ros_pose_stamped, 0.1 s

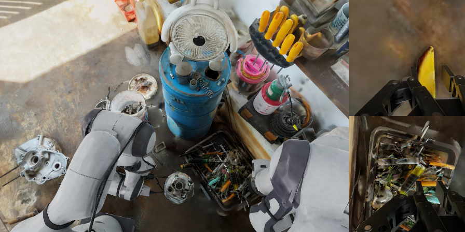R 296 -293 249, 0 0 -100, -82 57 0, 25. L 260 216 19, -5 1 -100, -3 100 1, 39. Camera 162 1 1286, 36 9 -93, 20 -98 -1
right_pose: {position: {x: 0.2959, y: -0.2933, z: 0.2494}, orientation: {x: -0.463, y: 0.886, z: 0.001, w: 0.001}}
right_gripper: {position: 0.0248}
left_pose: {position: {x: 0.2601, y: 0.2156, z: 0.0194}, orientation: {x: 0.013, y: -1.000, z: -0.003, w: 0.026}}
left_gripper: {position: 0.0388}

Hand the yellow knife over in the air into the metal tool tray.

right_pose: {position: {x: 0.2958, y: -0.2931, z: 0.2495}, orientation: {x: -0.464, y: 0.886, z: 0.001, w: 0.001}}
right_gripper: {position: 0.0242}
left_pose: {position: {x: 0.2581, y: 0.2139, z: 0.0132}, orientation: {x: 0.017, y: -1.000, z: -0.002, w: 0.026}}
left_gripper: {position: 0.0001}
